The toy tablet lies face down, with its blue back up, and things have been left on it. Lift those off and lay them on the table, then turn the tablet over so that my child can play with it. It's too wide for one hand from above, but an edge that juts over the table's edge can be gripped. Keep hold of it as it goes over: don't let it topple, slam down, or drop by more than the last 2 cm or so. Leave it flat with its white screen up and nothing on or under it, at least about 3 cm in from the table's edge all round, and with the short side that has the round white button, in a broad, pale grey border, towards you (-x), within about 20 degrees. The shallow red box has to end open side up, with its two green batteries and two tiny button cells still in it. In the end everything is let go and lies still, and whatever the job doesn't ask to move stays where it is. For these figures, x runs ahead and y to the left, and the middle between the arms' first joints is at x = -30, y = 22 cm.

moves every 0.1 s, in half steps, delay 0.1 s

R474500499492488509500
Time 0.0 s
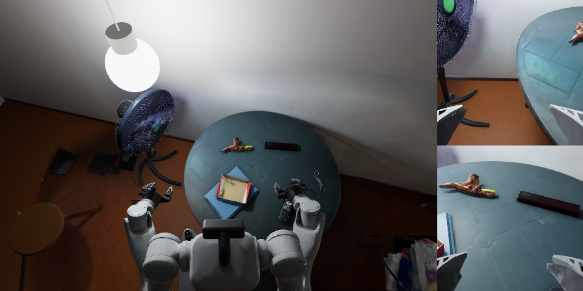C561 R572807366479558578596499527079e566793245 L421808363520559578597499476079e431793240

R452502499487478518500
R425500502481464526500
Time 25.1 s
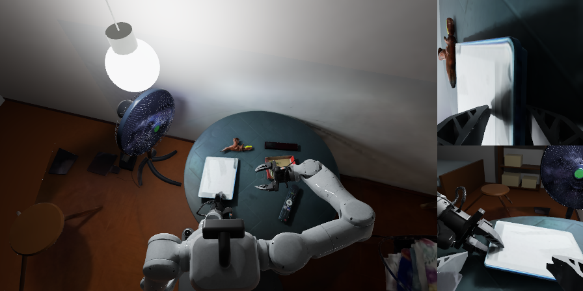C561 R536799367407537502502499600078e614733300 L493843363517557581495582443031e429797251

hold
hold
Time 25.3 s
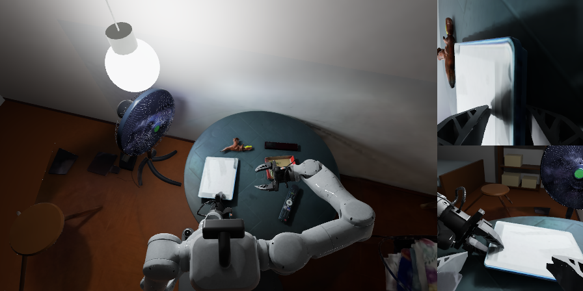C561 R536799367407537502502499600078e614733300 L493843362517557581495582443031e429797251

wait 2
L500498497500500500514
L499496494
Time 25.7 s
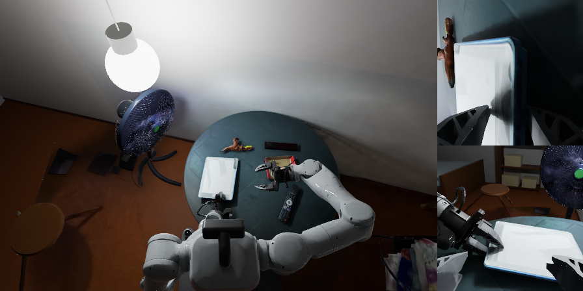C561 R536799367407537502502499600078e614733300 L493844362517558580495582442034e429797251

L499488492503500500496
L498494483503500500490
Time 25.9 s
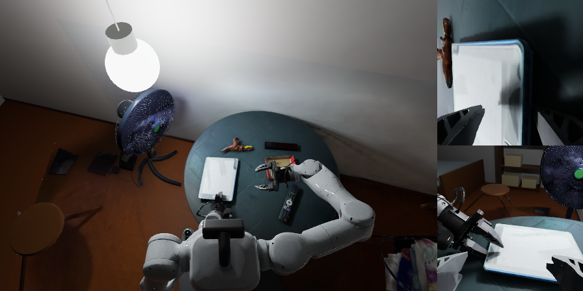C561 R536799367407537502502499600078e614733300 L493844360517558579495581442039e429796250

L498490483503500500495
L497486485
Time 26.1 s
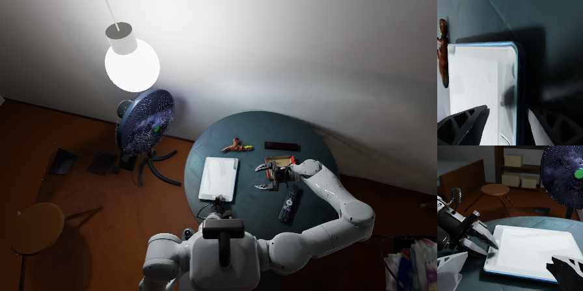C561 R536799367407537502502499600078e614733300 L493844357517559579495581441034e428796248

L493470481503508500500
L487456478506516499500
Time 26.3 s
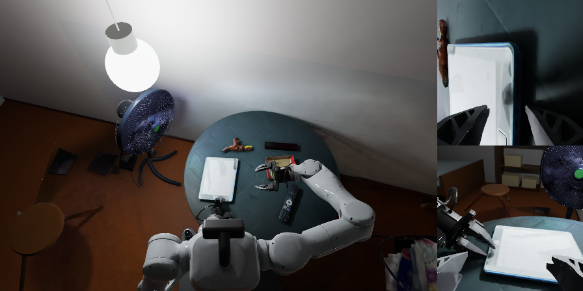C561 R536799367407537502502499600078e614733300 L493843355518559579495581441034e426795247

L473434480506530499511
L461420478504540498511
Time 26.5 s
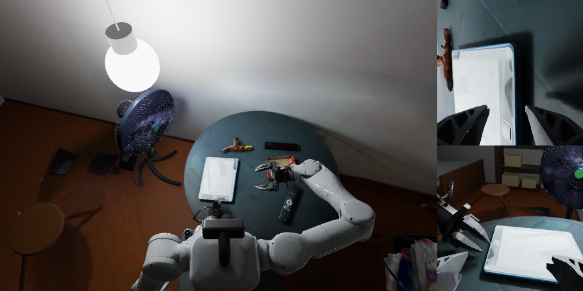C561 R536799367407537502502499600078e614733300 L491838351528559576488580442039e416790246

L453412487506538499517
L458418491507534501512
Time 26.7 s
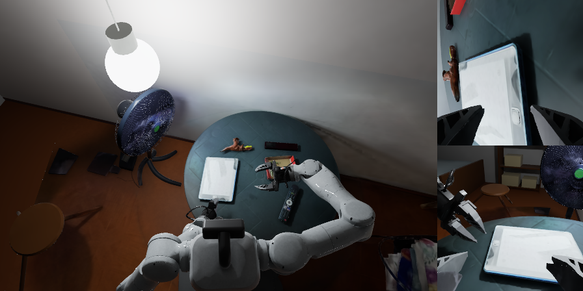C561 R536799367407537502502499600078e614733300 L486831348539559571480580444050e405782247

L469438497507524501510
L479456500507516501505
